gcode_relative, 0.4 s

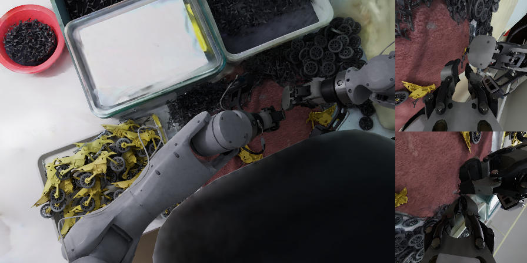R 304 -255 91, 23 62 -75, 33 67 66, 7. L 273 -225 93, 1 -74 -67, -8 -67 74, 10. Camera 194 29 944, 14 -6 -99, -37 -93 0

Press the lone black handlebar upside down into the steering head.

T1 G91 G1 X0.0 Y0.0 Z0.0 A0.0 B0.0 C0.0 S0.0
T2 G91 G1 X0.4 Y4.5 Z3.6 A0.4 B0.1 C0.0 S8.5
